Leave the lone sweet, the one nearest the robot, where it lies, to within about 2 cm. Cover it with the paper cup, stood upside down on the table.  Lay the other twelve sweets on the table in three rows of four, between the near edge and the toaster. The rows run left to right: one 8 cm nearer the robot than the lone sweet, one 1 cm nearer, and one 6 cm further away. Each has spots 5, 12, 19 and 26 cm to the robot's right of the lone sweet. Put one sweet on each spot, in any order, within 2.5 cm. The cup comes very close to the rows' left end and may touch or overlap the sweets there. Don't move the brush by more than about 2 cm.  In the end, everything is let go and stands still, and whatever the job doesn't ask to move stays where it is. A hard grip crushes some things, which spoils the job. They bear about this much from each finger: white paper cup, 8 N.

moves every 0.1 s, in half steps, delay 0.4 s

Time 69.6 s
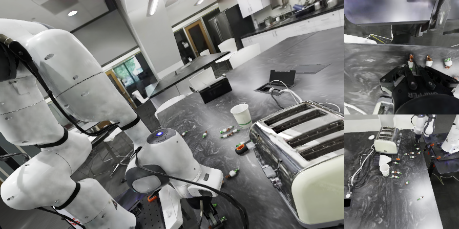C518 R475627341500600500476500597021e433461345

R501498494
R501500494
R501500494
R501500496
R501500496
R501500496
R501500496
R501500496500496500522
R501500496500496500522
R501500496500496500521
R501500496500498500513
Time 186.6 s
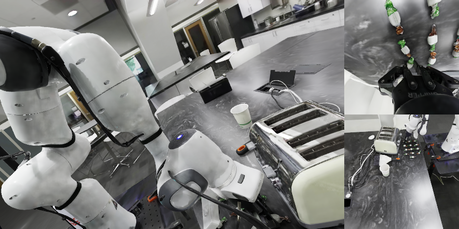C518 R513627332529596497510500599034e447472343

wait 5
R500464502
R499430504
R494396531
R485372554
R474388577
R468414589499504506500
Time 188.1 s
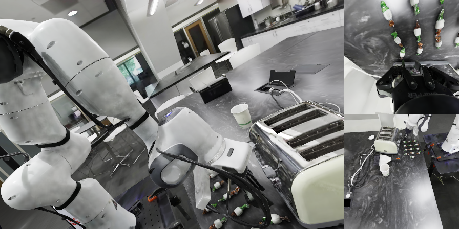C518 R515611340532595498508500600043e435462346

R480490578500514518500
R482488588501518522500
R486486593502522529500
R490486589502524531500
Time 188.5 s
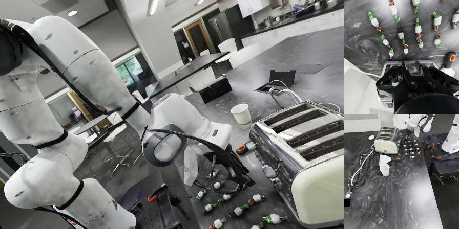C518 R511606353530595498508499600043e429457353

R494484590503524527500
R498486591501524520500
R496488588502522518500
R500488591497522504540
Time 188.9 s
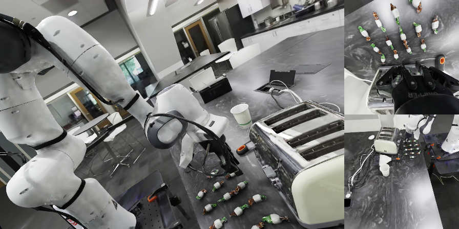C518 R508606366519598498515499599043e426456358

R504490591493522489540
R505492587490520481540
R511494588489520474534
R517492587488520470524
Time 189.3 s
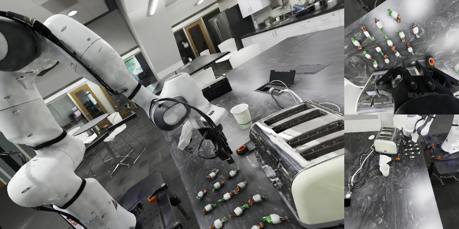C518 R507605380511599499524499597044e425456362

R522494581488520470515
R529494585488516468506
R537496586486512466500
R540498580484510466500
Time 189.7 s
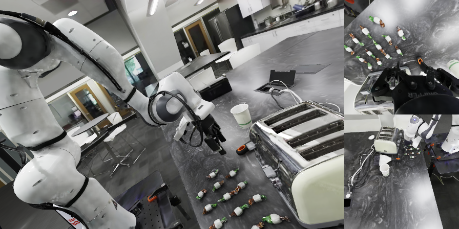C518 R506603394519598494531500595078e424456368

R546498579483508463500
R552496579481508461500
R555494576481506461500
R558492578481506461500
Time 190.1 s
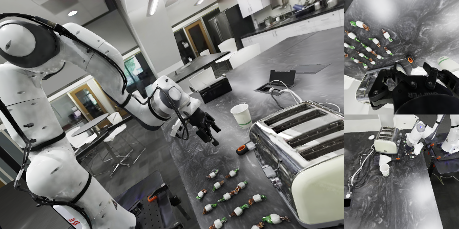C518 R507601409533594489536499593088e422457375

R562490583481506459500
R562490581483504459500
R563490585483504457500
R563490587483504457500
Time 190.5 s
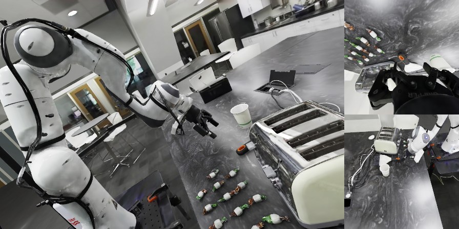C518 R509600423548586481537500593088e421460386

R563492587483502457500
R567500589483502457500
R571508592486502456500
R571512588485502458500
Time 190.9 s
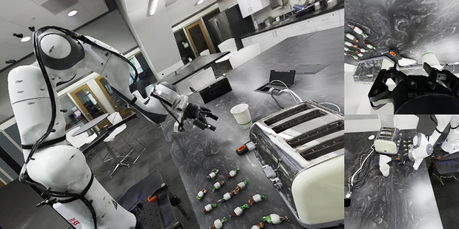C518 R514599434560576475538501592088e420464394

R572524580485500458500
R570530568487500460500
R567530557489500462500
R562528547492500467500
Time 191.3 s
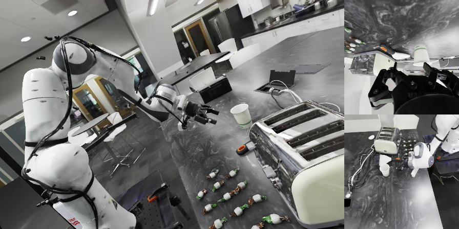C518 R519598445571563469539502592088e419472405

R554518537493500473500
R546512530497498477500
R543508526498498482500
R540506521500498484500
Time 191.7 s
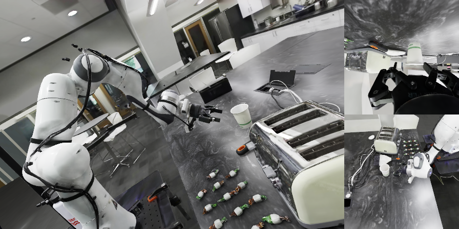C518 R525602453579550465539503592088e420483415

R538504519500500486500
R536506517500500486500
R534508517500500486500
R532510514500500488500
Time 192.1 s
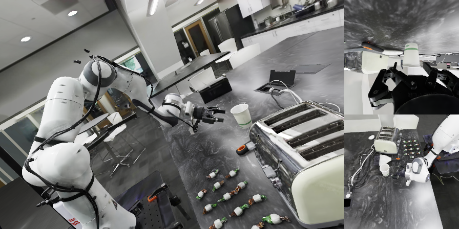C518 R529605457582545464539502592088e421490419

R529506512500500488500
R525502507499500490500
R524500505501500490500
R522498505501500490500
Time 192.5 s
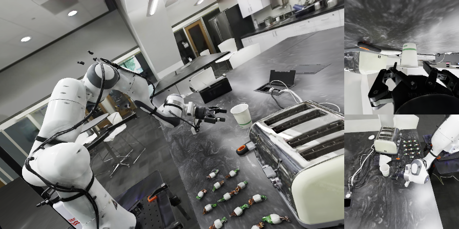C518 R531607458583543464539502592088e422493420

R522496505501500490500
R520498505501500490500
R520498505501500490500
R520498505501500492500
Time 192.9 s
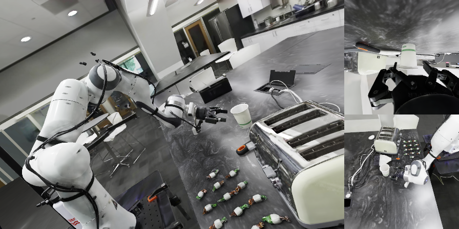C518 R532607459583542464539502592088e422494421

R520498505501500492500
R520498505501500492500
R520498505501500492500
R520498505501500492500
R518500502501500492500
R514502502501500494500
R508502501
R504500503
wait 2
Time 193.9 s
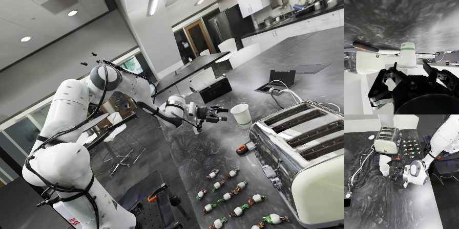C518 R534607459584540464539501592088e423495421

hold
hold
hold
hold
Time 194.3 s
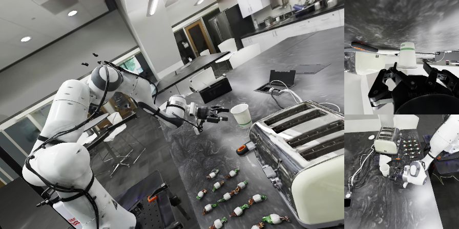C518 R534607459585539464539500592088e423496422

hold
R513512492
R530520486
R545530478
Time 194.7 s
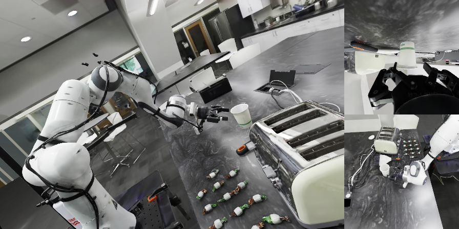C518 R535607459585539464539500592088e423496422

R551536476
R544534486
R539532493
R532528500
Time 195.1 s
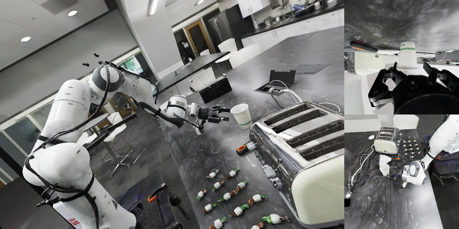C518 R536608458585538464539500592088e424497421

R528524502
R524522503
R522518503
R522516503
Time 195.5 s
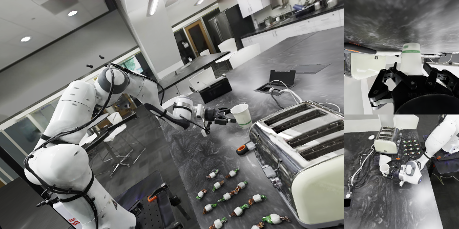C518 R543612453584538462541501591088e428501421

R522516503
R522516501
R518514502
R514512504
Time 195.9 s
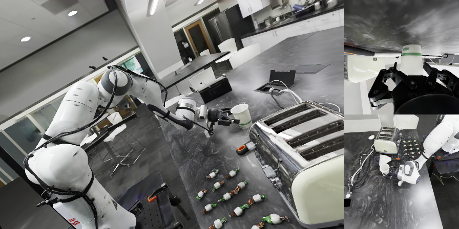C518 R546614452584538462541501591088e431504421

R509508507
R507506509
R505504509
R505504509
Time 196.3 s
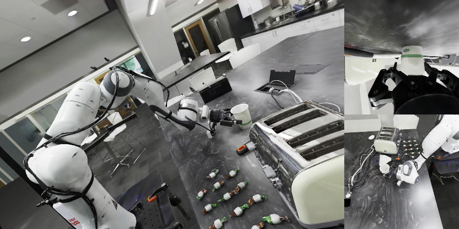C518 R548616451584538462541501591088e432506421

R505502507
R503502504
R503502504
R503502504
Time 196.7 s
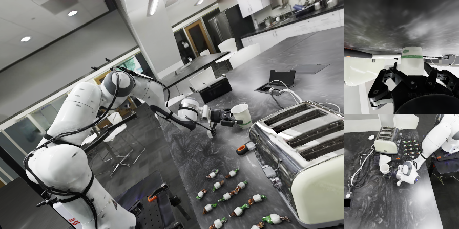C518 R548616452584538462541500591088e432506420

R503502504
R501502504
R501502504
hold
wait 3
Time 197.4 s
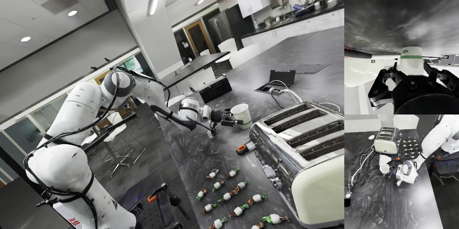C518 R549616452584539463540500592088e432506420

hold
hold
hold
hold
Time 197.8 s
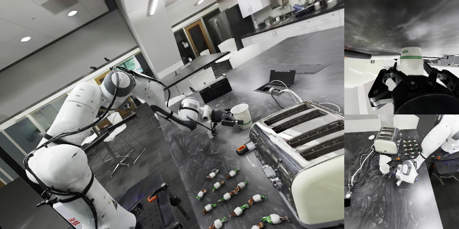C518 R549617452584540464539500592088e432506420

hold
hold
hold
hold
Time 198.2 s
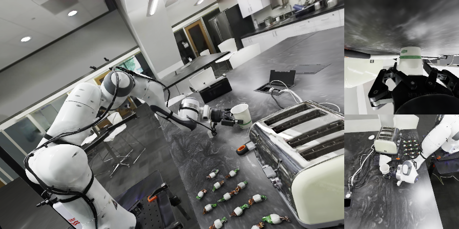C518 R549616453585539464539500592088e432506421

hold
R498498498
R498496498
R498496498
R498496498
R498496498
R498496498
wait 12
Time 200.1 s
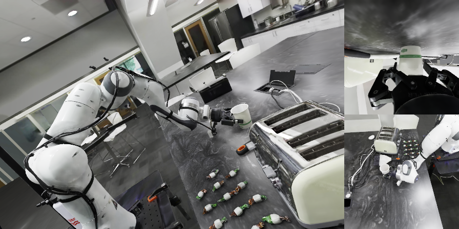C518 R549616452585539464539500592088e432506421

hold
R498502502500500500487
R500502502500500500487
R500502502500500500490
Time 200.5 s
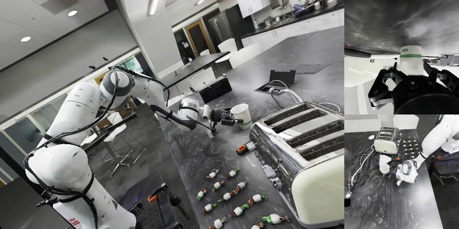C518 R549616452585539464539500592088e432506421

hold
hold
hold
hold
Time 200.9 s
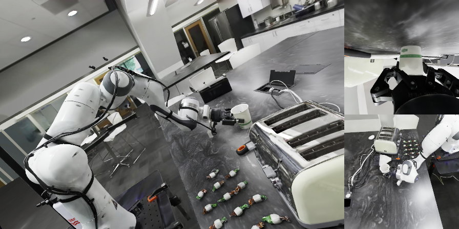C518 R549616452585539464539500592075e432506421

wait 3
R500472502496500501500
R500442502494498503500
R498428500479492507500
R495422493466488512500
R486430480456486514500
R482438471452486516500
R475446462450486516500
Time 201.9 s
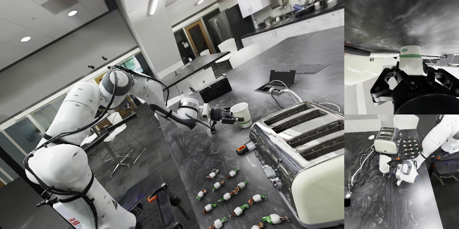C518 R549613453585539464538502593075e431504420

R471450456448486515500
R466458451448484513500
R465462447446484513500
R465466447446482513500
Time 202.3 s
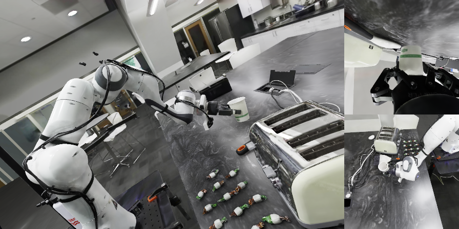C518 R549604453584540464529522593075e430497418

R467468445446482513500
R469470445446482513500
R471470446446482513500
R471472448448482513500
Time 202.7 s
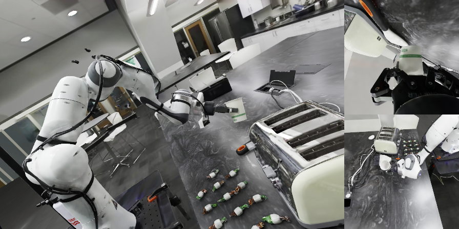C518 R544601447583539461519547586075e427491417

R473472448448482513500
R473472448448482513500
R473470448448482513500
R474470450448482513500
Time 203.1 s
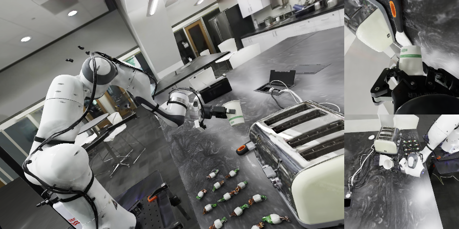C518 R538601441583538459506568573075e425487415

R474470450448482513500
R474470452448482513500
R476470452448482513500
R476470452448482513500
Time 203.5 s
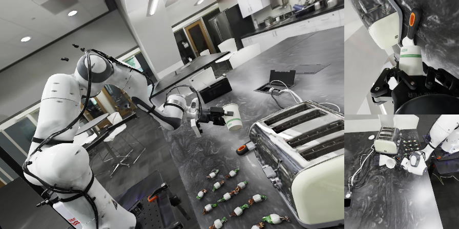C518 R533601434582537457492583555075e423484414

R476470452448482513500
R478468455448482515500
R478468455450484516500
R478468455450484516500
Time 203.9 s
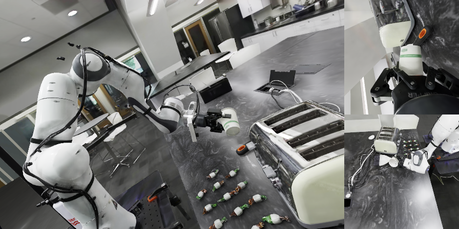C518 R528601427582535455479592532075e421481413

R480468455450484516500
R479468457450482516500
R479468457450482516500
R479468457452484516500
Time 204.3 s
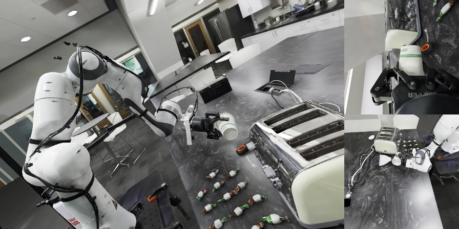C518 R522602420581533452464593503075e420479412

R479468457452484516500
R481466459452484516500
R481466459452484516500
R483468459451484518500
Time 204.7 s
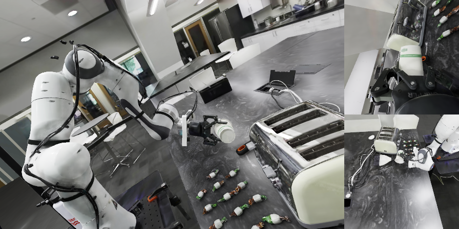C518 R517602414581531450455587481075e418477411

R483468459451484518500
R483468461451484518500
R483468461451484518500
R483468461453484518500
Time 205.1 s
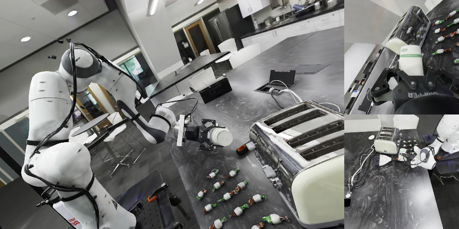C518 R512602407580529448447574459075e417475410

R483468463453484518500
R485468464453486518500
R485468464453486518500
R484470466453486518500
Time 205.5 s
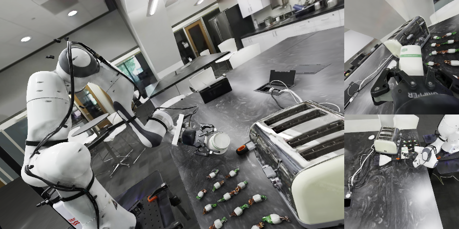C518 R507602400580527446441554440075e416473409

R482474465455486518500
R482480465455486518500
R481484463457488519500
R486498470470490510500
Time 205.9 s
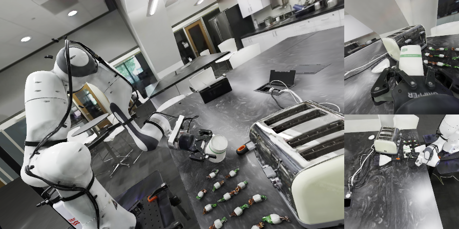C518 R502602394579526445439529426075e415472408

R491508479484492502500
R498514488492494497500
R505516495495494493500
R510514499497494492500
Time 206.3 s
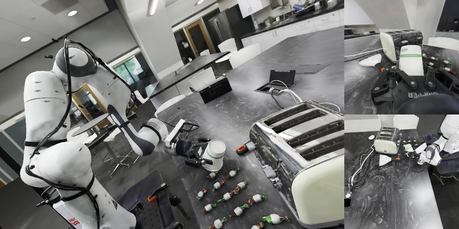C518 R497603387579524443441504420075e414472408

R516514504499496490500
R519514507501496490500
R523514511504496488500
R524514513504496488500
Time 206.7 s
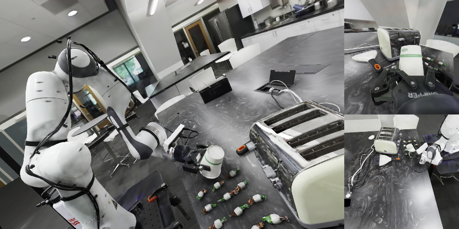C518 R493606383578524443442497419075e414474410

R526516516504496488500
R526516516503496490500
R526512514505496491500
R524506513505498491500
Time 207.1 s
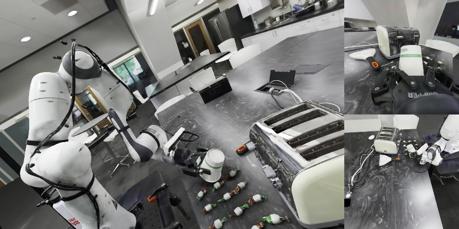C518 R492608382579523443442496419075e415476412

R524504513505498491500
R524502513505498491500
R524500513505498491500
R525500511505498491500
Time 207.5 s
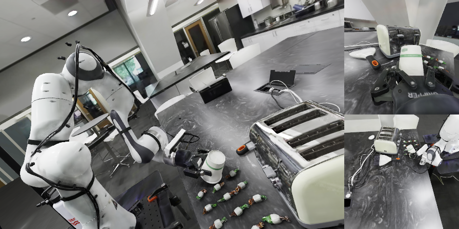C518 R493610382579523443442496418075e415478413

R523500511505498491500
R523500511505498491500
R523500511505498491500
R523500511505498491500
R523500511505498491500
R523500509503498492500
R518500504501498494500
R512500502
R508498499
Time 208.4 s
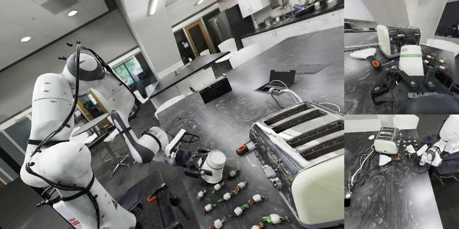C518 R493611383579523443442498418075e415478414

R506496501
R506494501
R504494501
R504494501
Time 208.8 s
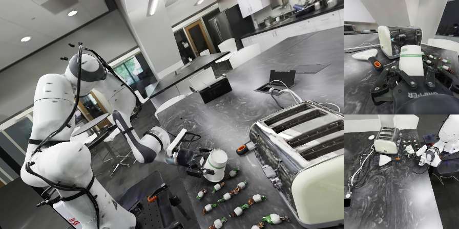C518 R495611383580522444443500418075e416480414

R504496501
R504496501
R504494501
R504496501
R504494501
R506502501
R508508501
R506510501
R506512501
R497514506
R491514509
R484516514
